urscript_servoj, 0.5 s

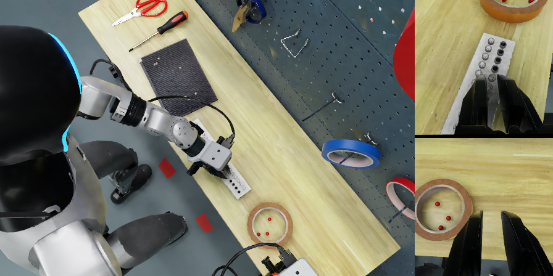R joints -6 -36 -20 9 16 36 33, 264 -324 102, 70 7 -71, 10 -99 -1, 17. L joints -46 11 -59 40 -21 8 -17, 262 -84 29, 30 -71 -64, -92 -40 0, 11. Camera 144 -193 873, 15 23 -96, 85 -53 0
servoj([-0.1060, -0.6214, -0.3484, 0.1563, 0.2868, 0.6315, 0.5732]) # right
rq_move(203) # right
servoj([-0.8031, 0.1960, -1.0286, 0.6961, -0.3626, 0.1414, -0.2921]) # left
rq_move(220) # left

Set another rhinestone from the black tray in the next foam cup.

servoj([-0.7536, 0.5312, -0.9161, 0.1497, -0.5476, 0.6275, -0.2408]) # left
rq_move(224) # left
